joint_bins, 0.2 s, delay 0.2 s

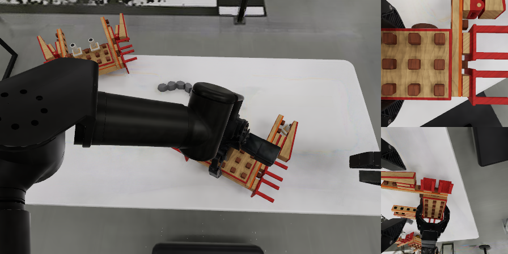R joints -135 -97 138 -106 19 -64 30, 324 -263 262, 18 69 -70, 18 67 72, 81. L joints 85 162 63 -99 36 38 -43, 390 -19 68, -8 -16 -98, -87 48 -1, 95. Camera 213 86 740, 39 1 -92, 2 -100 0

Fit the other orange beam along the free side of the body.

128 128 128 128 128 128 128 202 128 130 125 129 126 128 127 134
